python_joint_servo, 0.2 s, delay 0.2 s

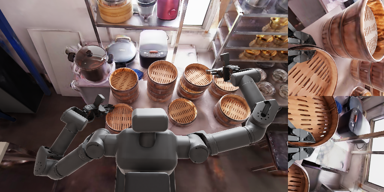R joints 46 -107 -46 -85 -91 38 21, 600 -430 202, 64 33 -70, 40 -91 -6, 12. L joints 40 52 40 -150 49 60 -24, 337 257 79, 54 -48 -69, -67 -74 0, 14. Camera -188 1 1162, 50 3 -86, 4 -100 0
right.servo_j([0.799, -1.867, -0.796, -1.481, -1.590, 0.662, 0.366])
right.gripper.move(0.012)
left.servo_j([0.700, 0.912, 0.703, -2.616, 0.863, 1.044, -0.418])
left.gripper.move(0.014)

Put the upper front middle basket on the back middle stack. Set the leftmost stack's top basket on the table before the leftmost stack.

right.servo_j([0.846, -1.875, -0.789, -1.468, -1.607, 0.616, 0.369])
right.gripper.move(0.000)
left.servo_j([0.716, 0.912, 0.661, -2.596, 0.824, 0.999, -0.413])
left.gripper.move(0.000)
